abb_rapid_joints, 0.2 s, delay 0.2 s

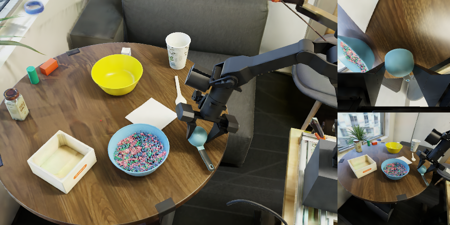R joints 2 114 80 -39 -21 73, 430 76 52, 27 37 -89, -87 -30 -39, 54. Camera 319 749 928, 19 -64 -75, -96 -28 0
MoveAbsJ [1.6,114.0,80.2,-39.0,-21.4,72.5], vmax, fine, tool0;
g_MoveTo 54.3;

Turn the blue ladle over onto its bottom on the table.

MoveAbsJ [1.2,102.5,63.3,-16.8,-19.7,67.9], vmax, fine, tool0;
g_MoveTo 13.6;
